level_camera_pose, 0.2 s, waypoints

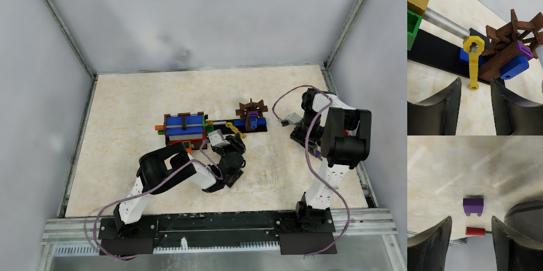R 398 927 480, 13 98 -13, 67 1 74, 51. L 79 876 511, 3 7 100, 80 -60 2, 36. Camera 963, -3 86 51, 100 4 0
R600732370513598487567501574051 L520719378503507600580440502036

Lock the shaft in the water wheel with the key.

R600734371510599492566499575052 L520719378503507600580440502035
